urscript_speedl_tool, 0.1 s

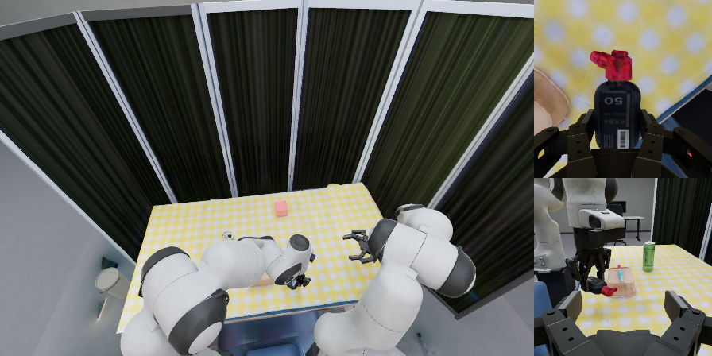R 324 917 456, -98 17 -4, -4 1 100, 85. L 92 1028 361, 0 100 -3, 81 -1 -58, 46. Camera 1138, -2 72 70, 100 3 0

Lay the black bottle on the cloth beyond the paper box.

speedl(in_tool([0.000, 0.000, 0.000, 0.00, 0.00, 0.00]), a=5) # right
rq_move(0) # right
speedl(in_tool([0.035, -0.145, 0.000, 0.01, 0.02, 0.03]), a=5) # left
rq_move(150) # left
